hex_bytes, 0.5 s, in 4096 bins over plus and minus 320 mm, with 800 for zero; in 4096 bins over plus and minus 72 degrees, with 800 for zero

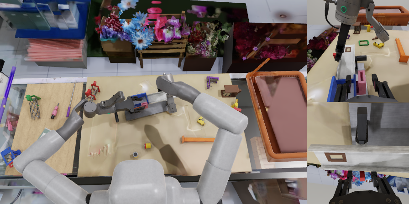R 60 1027 532, -2 93 38, -96 9 -27, 38. L -69 973 417, 93 27 24, 25 0 -97, 44. Camera 1125, -1 92 40, 100 1 0

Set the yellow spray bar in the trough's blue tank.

7FF8056587FF7FB80076A800800800800800800622
